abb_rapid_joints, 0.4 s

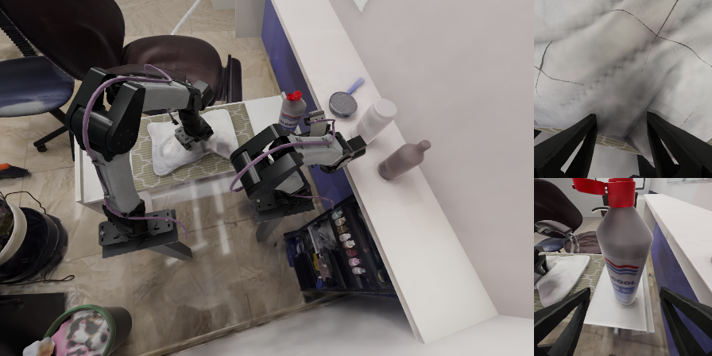R joints -78 53 23 -51 -69 -80, 180 -318 158, 92 15 -35, 15 -99 -2, 89. L joints -39 112 69 -48 0 -66, 261 21 31, -2 1 -100, 46 -89 -2, 59. Camera -209 -23 780, 35 -21 -91, -25 -96 13
T_ROB_R: MoveAbsJ [-77.8,53.2,22.9,-51.0,-69.1,-79.7], vmax, fine, tool0;
T_ROB_R: g_MoveTo 89.1;
T_ROB_L: MoveAbsJ [-38.5,111.9,68.9,-48.1,0.2,-65.8], vmax, fine, tool0;
T_ROB_L: g_MoveTo 58.7;

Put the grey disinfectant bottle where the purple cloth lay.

T_ROB_R: g_MoveTo 89.6;
T_ROB_L: MoveAbsJ [-35.5,103.9,74.0,-60.8,0.2,-66.1], vmax, fine, tool0;
T_ROB_L: g_MoveTo 60.2;
